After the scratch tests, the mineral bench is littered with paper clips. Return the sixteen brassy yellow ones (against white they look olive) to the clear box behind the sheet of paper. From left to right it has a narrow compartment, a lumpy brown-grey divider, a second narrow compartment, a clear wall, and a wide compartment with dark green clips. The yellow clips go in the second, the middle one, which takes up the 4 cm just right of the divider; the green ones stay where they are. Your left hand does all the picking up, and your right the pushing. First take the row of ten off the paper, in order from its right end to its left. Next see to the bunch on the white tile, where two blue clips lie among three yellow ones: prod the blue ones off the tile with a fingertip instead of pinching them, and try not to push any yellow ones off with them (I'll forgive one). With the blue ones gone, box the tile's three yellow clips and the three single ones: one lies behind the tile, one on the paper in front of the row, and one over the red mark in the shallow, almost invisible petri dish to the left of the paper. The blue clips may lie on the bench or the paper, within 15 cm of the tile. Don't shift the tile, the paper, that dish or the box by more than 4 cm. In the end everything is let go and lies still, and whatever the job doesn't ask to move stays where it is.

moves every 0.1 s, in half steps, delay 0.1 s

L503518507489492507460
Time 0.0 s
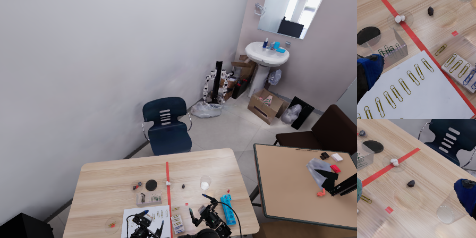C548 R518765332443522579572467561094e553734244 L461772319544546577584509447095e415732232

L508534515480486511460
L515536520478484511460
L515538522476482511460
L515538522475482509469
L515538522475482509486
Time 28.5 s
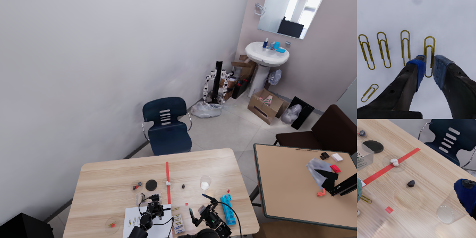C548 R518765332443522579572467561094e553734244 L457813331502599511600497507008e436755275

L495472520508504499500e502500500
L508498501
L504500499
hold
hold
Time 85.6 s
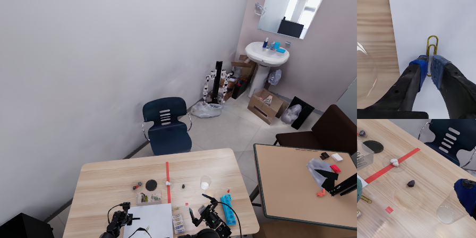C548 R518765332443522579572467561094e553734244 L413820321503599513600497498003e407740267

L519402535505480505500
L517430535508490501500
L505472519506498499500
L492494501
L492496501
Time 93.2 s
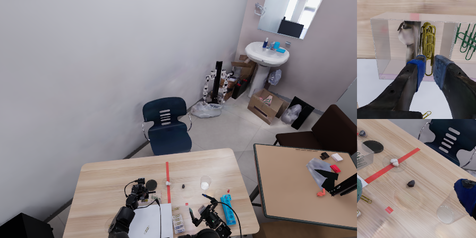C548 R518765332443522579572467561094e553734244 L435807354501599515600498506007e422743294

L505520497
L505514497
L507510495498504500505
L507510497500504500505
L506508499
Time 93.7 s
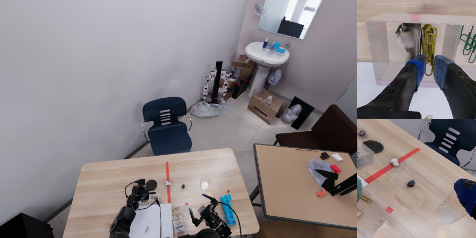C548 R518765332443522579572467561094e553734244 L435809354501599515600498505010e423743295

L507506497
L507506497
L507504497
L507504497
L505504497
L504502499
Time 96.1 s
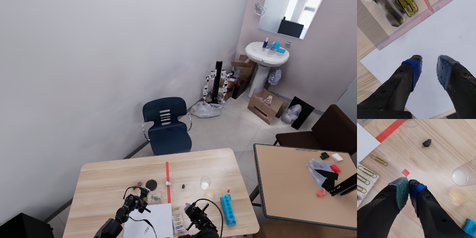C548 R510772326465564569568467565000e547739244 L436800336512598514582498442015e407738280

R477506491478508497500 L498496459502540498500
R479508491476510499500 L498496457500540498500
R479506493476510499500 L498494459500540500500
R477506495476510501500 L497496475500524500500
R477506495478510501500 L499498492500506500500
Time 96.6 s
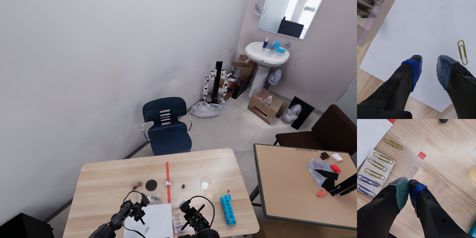C548 R505775323474580554573479566000e539746249 L436800326518598510557498418015e401733275

R479510493475512503500
R479514491473514504500 L496498499
R479512493473514506500 L496500499
R479512491473514506500e494514542 L496500499
R481512491475516509500e529508551
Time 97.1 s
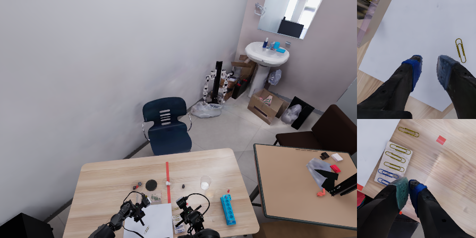C548 R500778320477590537581497559000e532751257 L436799325518598510556498417015e401733274

R483514490475514507500
R493508495484506502500
R496508497488506502500e539492542
R491508495483510506500
R491510493483510506500
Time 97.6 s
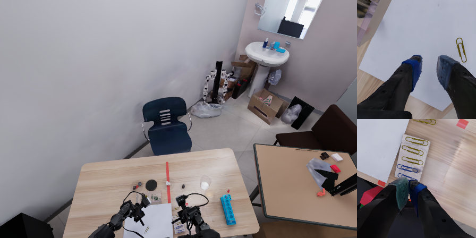C548 R497780318474594522586513549000e541751268 L436799325518598510556498417015e401733274

R490508497485510506500
R491510493483512508500e512496518
R493510495485512508500
R496508497489506505500
Re512494512
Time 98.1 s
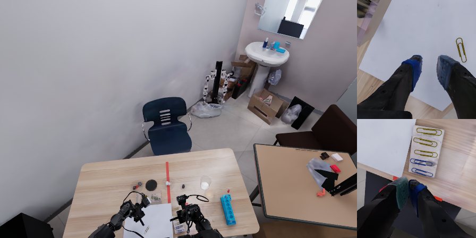C548 R494782316469595511589525539000e543750273 L436799325518598510556498417016e401733274

Re515494510
hold
hold
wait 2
R496526485502506500500
R494552469500510500500
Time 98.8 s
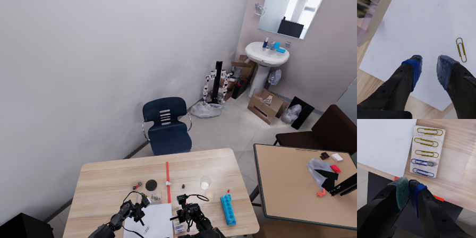C548 R494783317469594512589525537000e544750273 L436799325518598510556498417016e401733274

R497548461494506499500
R495546465496508499500e506494473
R493556467500510500500e501494466
R495564453494508497500
R497550463494508499500
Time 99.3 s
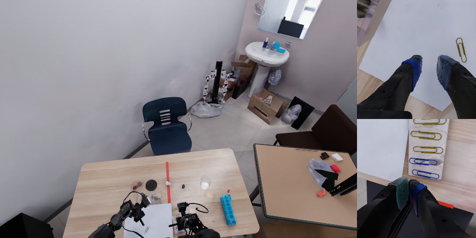C548 R493795310470594515592525529000e545749265 L436799325518598510556498417016e401733274

R487538476
R484536484498502500500
R482532483
R486526484498502500500
R490520488e480504485
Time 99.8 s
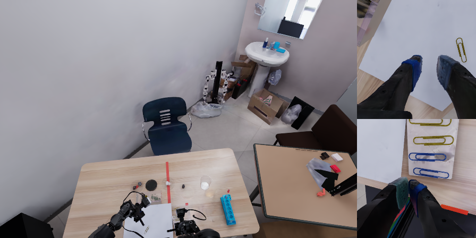C548 R490804306471594515593525525000e541750261 L436799325518598510556498417016e401733274

R490516488
R493516491
R497516493
R493514493500502500500
R493512493
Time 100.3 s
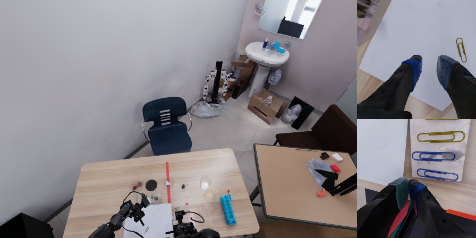C548 R488808305471594515594525525000e538750259 L436799325518598510556498417016e401733274

R495508493
R499504494
R499502496
R499502496
R499502494
R497500495
R499500496
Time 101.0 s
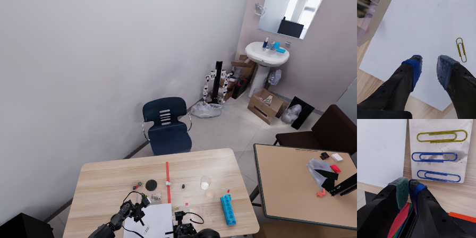C548 R487810304471594516594525524000e537751259 L436799325518598510556498417016e401733274

hold
hold
hold
hold
R494512499
R488524500
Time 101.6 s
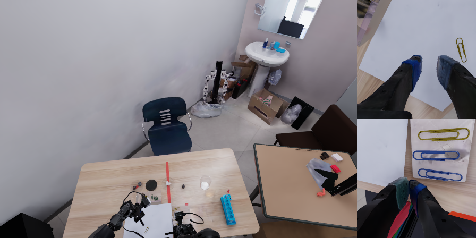C548 R487810304471594515594525524000e537751259 L436799325518598510556498417016e401733274

R490518499
R495510505
R495512507
R495510507
R495506503
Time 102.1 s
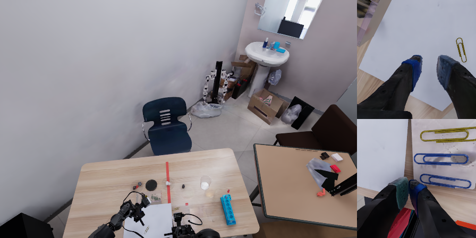C548 R485814303471595515594525524000e535751259 L436799325518598510556498417016e401733274

R503502507
R511502506
R513500506
R517500506
R521502509
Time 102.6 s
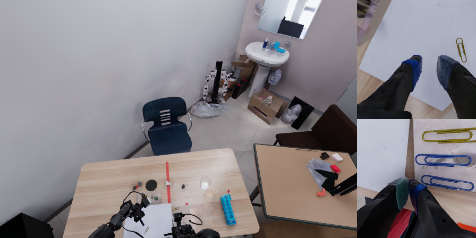C548 R486814303470594515593526525000e535751259 L436799325518598510556498417016e401733274

R521502507
R516502504
R512502504
R508502503
R508502503
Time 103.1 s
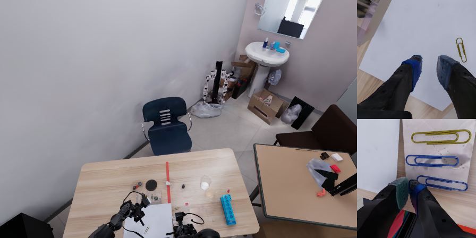C548 R488814304470594515593526525000e537751259 L436799325518598510556498417016e401733274

R506502501
R504502501
R504502501
R504502501
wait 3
R514502502
R526502504
R551502507
R567502510
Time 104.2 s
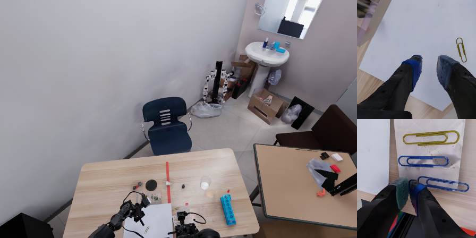C548 R491814305469594516593526524000e539750259 L436799325518598510556498417016e401733274

R577502511
R554502506
R546498504
R542494502
R538490503
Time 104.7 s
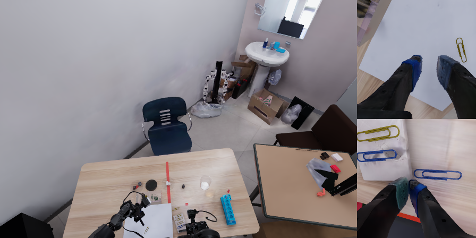C548 R505815308471594516594525524000e546747259 L436799325518598510556498417016e401733274

R514460502
R500432500
R491448505501498504500
R488480502
R486496498
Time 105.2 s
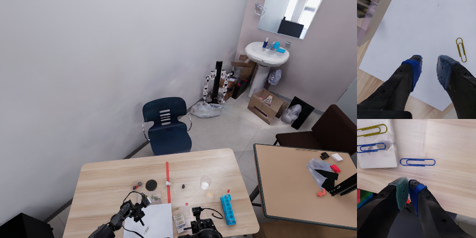C548 R513806309472595516594523524000e553743258 L436799325518598510556498417016e401733274

R486496498
R488496498
R488496498
R490496499
R492496499
R494498499
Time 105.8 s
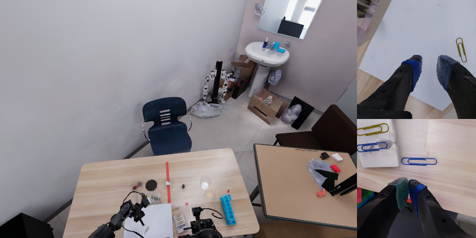C548 R512806309472595515594524524000e552743258 L436799325518598510556498417016e401733274

hold
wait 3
R472498500500496502500
R444498498500494502500
R425496502502492502500
R425496502502492500500
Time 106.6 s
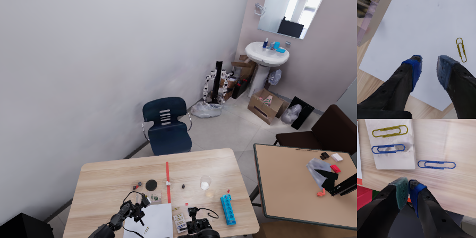C548 R505806308470594514593525526000e549745259 L436799325518598510556498417016e401733274

R435496503502492500500
R455498502
R469508502
R474516500
R474516500498498498500
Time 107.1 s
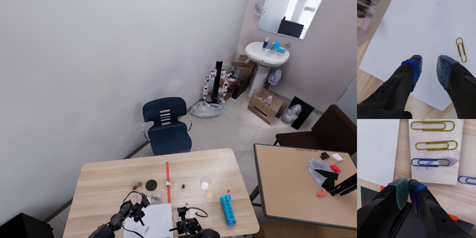C548 R492806308469594513592526531000e542750262 L436799325518598510556498417016e401733274

R480514501
R483510504
R488510500
R489508505
R489508505
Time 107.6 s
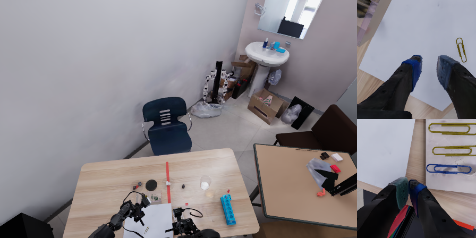C548 R486808307469594511591526532000e538752264 L436799325518598510556498417016e401733274

R489508505
R492506503502498500500
R498504502
R499502504
R501502504
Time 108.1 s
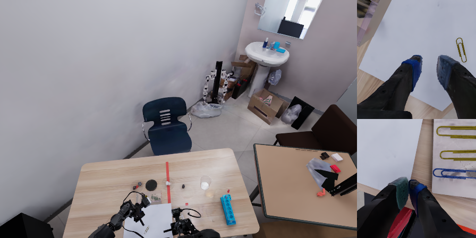C548 R484809307469594512591526532000e536752264 L436799325518598510556498417016e401733274

R501502504
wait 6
R512514504500492500500
R520524505500484500500
R522520505500488498500
R510514503
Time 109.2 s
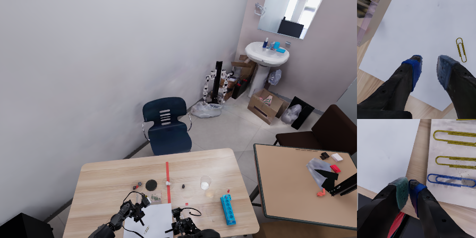C548 R486812308468594510588526539000e537752266 L436799325518598510556498417016e401733274

R497512504
R498510502
R496506499
R502504500
R508502503
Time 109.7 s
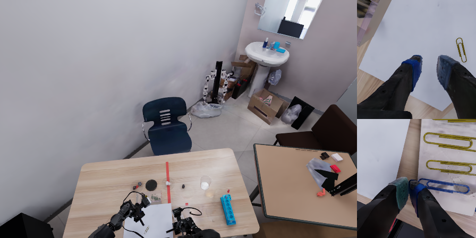C548 R487815309469594510588525540000e537752267 L436799325518598510556498417016e401733274

R512500504
R516500504
R517500506
R519502507
R513502506
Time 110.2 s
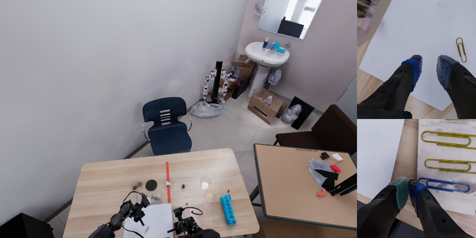C548 R489815309468594509588526541000e538752267 L436799325518598510556498417016e401733274

R508500503
R504500501
R504500503
R504500503
R504500501
R504500501
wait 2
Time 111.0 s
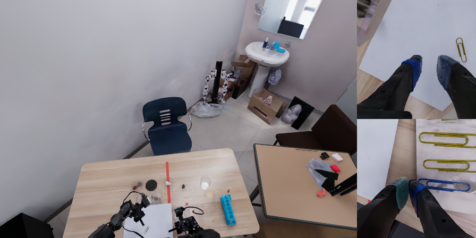C548 R490815310468594510588526540000e539752268 L436799325518598510556498417016e401733274

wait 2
R502482500501500496500
R502466500501500494500
R510466503506500485500
R521474507510502473500
R522478505510502469500
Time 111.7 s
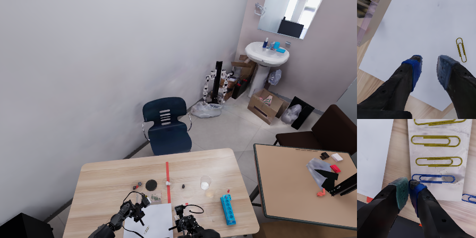C548 R492810312475596513590518539000e540751268 L436799325518598510556498417016e401733274

R521480507512500469500
R523482509512500469500
R523486509512500471500
R523494511512500471500e477506493
R521500507510502473500e470508482
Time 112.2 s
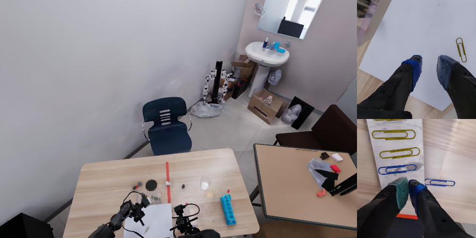C548 R501806315508596526591483537000e539752269 L436799325518598510556498417016e401733274

R513506494504502484500
R511510495501502492500
R510512499501500494500
R510512501e478502481
R507510505501500496500e475504478
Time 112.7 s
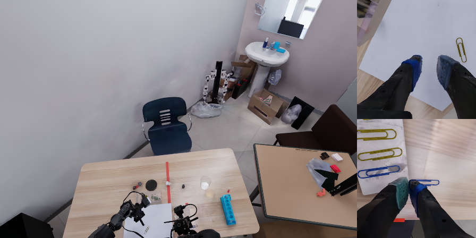C548 R504807316519593530589470536000e536753267 L436799325518598510556498417016e401733274

R506512499498504498500
R508512501501500496500
R504510501
R500506498
hold
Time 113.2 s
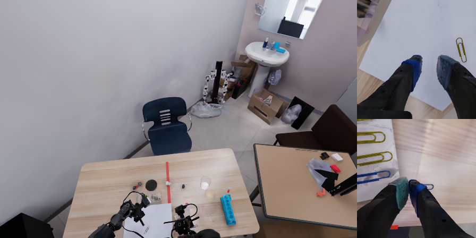C548 R506809316522593531588468535000e533753265 L436799325518598510556498417016e401733274

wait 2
R500516502
R503528505
R506522503
R501514506
R499514508
